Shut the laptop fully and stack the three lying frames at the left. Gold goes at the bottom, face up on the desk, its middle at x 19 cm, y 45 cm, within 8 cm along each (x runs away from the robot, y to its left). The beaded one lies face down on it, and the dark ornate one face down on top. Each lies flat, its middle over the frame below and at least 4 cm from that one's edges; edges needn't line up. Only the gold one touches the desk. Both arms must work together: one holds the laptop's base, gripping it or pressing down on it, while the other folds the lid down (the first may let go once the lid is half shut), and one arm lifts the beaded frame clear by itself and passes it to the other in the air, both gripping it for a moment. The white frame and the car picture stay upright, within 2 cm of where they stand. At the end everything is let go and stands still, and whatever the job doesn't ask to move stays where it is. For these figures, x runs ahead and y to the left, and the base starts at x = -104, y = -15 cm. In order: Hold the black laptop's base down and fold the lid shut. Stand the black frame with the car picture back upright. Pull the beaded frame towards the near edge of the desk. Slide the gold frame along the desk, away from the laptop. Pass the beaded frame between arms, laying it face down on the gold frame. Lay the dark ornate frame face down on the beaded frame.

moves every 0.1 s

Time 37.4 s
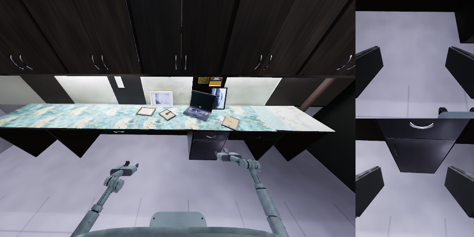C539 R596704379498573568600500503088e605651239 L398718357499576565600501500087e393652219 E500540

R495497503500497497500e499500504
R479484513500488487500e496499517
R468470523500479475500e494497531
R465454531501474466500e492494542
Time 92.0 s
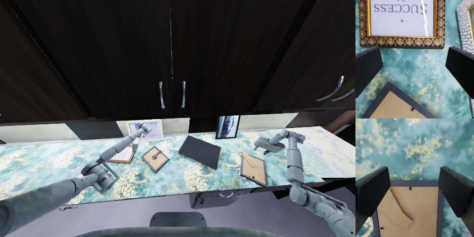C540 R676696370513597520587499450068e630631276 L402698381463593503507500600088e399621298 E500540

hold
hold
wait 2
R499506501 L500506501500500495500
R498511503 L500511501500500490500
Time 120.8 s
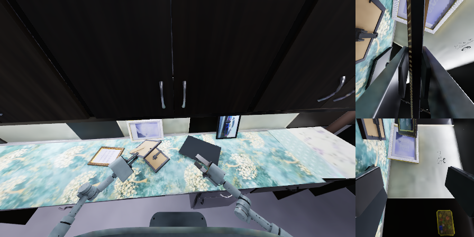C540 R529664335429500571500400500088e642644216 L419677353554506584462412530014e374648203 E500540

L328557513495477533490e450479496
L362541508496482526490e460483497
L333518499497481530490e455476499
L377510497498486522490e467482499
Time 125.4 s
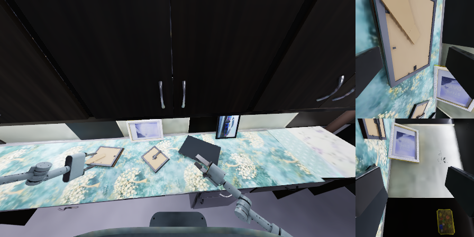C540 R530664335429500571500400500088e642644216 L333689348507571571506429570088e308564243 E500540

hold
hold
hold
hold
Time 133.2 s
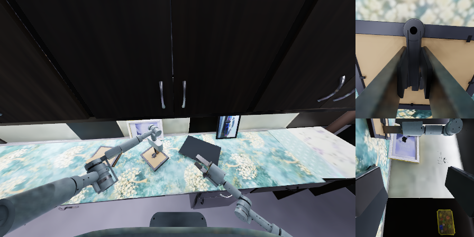C540 R530664335429500571500400500088e642644216 L451702372499600500577500437016e402618301 E500540

L500486500
L500489501
L499489501
L500487500
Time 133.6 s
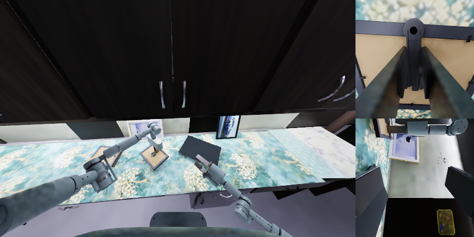C540 R530664335429500571500400500088e642644216 L451697372499600500578500437016e401617301 E500540

L500489501
L500495501
hold
hold
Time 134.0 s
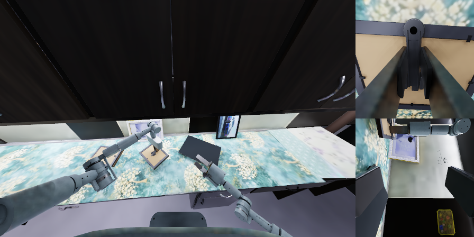C540 R530664335429500571500400500088e642644216 L451695372499600500578500437016e399616302 E500540

hold
L484502505500497500490e493500500
L442508517499491501490e477499499
L390512528498483502490e459496497
L350512528499476502490e444493494
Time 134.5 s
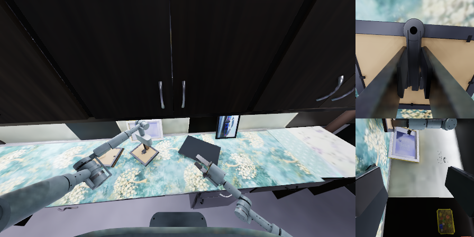C540 R530664335429500571500400500088e642644216 L419699380499600498588500452016e388615301 E500540

L328507517500473501490e436489489
L397502504500484500490e462493493
L400497496500484500490e465490491
L372495489501479499490e455486488
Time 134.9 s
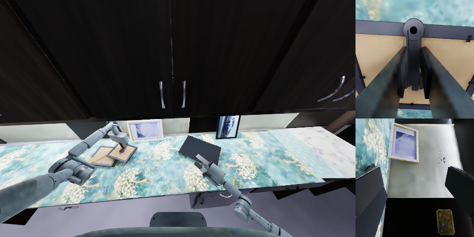C540 R530664335430500571500400500088e642644216 L365699382500600498598500480016e369612297 E500540

L372491483502480500490e455485486
L425493485502488500490e473491489
L473496494500495500490e490497496
L496500499
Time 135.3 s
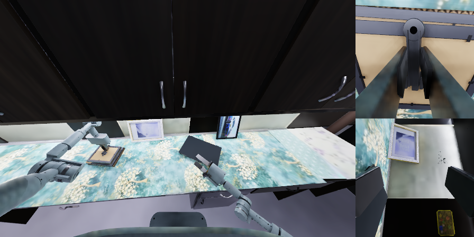C540 R530664335429500571500400500088e642644216 L337698376500600499600500496016e358608293 E500540

hold
hold
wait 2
L500506501
L500512500
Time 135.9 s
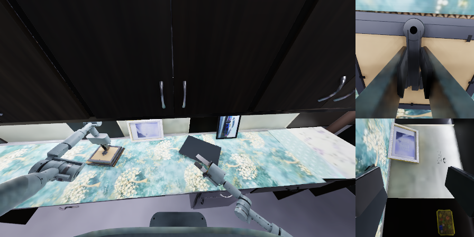C540 R530664335429500571500400500088e642644216 L337699377500600499600500496016e359607294 E500540

L501511500
L501507500
L501504500
L500503500
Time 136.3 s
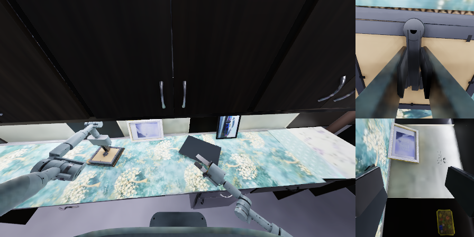C540 R530664335429500571500400500088e642644216 L337702377500600499600500496016e360607295 E500540

L500503500
L500503500
L500503500
hold
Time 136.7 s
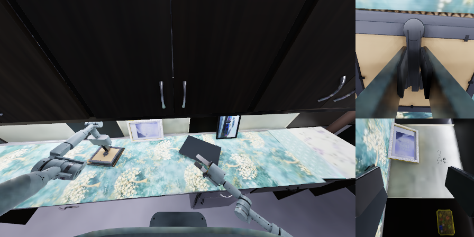C540 R530664335429500571500400500088e642644216 L337702377500600499600500496016e360607295 E500540

hold
L500500500500500500519
L500500500500500500519
L501500501500500500510
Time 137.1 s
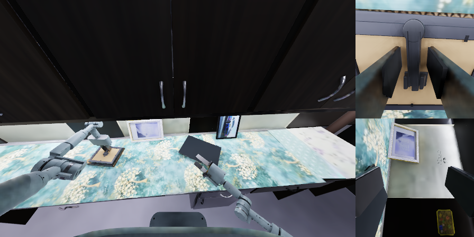C540 R530664335429500571500400500088e642644216 L337702377500600499600500496034e360607295 E500540

hold
hold
hold
L500494500500500500518
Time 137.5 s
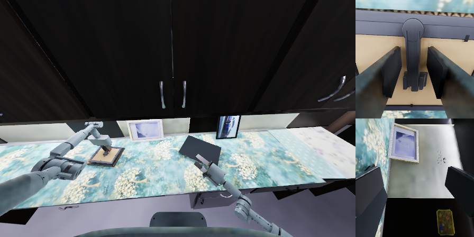C540 R530664335429500571500400500088e642644216 L338702377500600499600500496041e360607295 E500540

L500488500500500500518
L500488500
L500488500501500500513
L500487499501500500513
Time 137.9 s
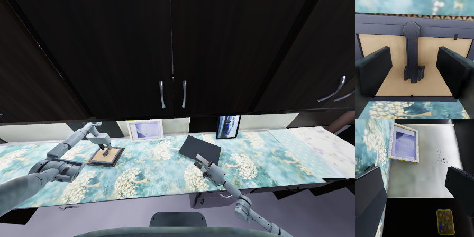C540 R530664335429500571500400500088e642644216 L338697377500600500600500495063e358608293 E500540

L500488498
L500489498500500500511
L500488497500500500511
L500488498
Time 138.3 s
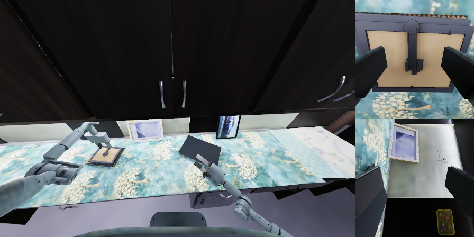C540 R530664335429500571500400500088e642644216 L338691376500600500600500495076e356609291 E500540

L500488498500500500512
L500487498500500500512
L500488498
L500494499
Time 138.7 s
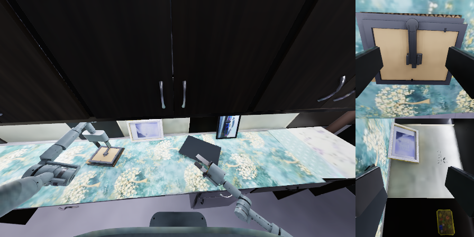C540 R530664335429500571500400500088e642644216 L338686375500600500600500495087e355609290 E500540

hold
hold
hold
hold
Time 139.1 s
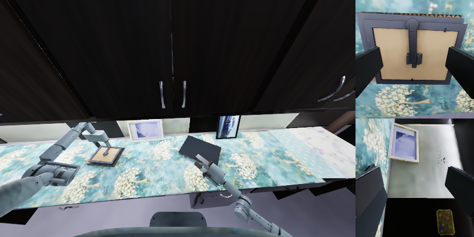C540 R530664335429500571500400500088e642644216 L338686375500600500600500495087e354609289 E500540

hold
hold
hold
hold
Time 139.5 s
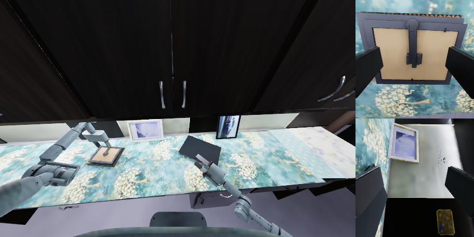C540 R530664335429500571500400500088e642644216 L338686375500600500600500495087e354609289 E500540

hold
hold
hold
hold
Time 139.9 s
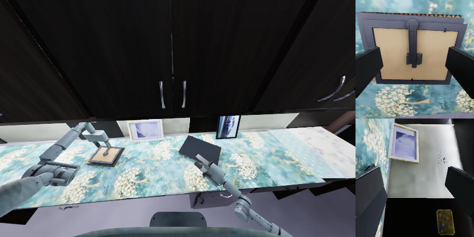C540 R530664335429500571500400500088e642644216 L338686375500600500600500495087e354609289 E500540

done
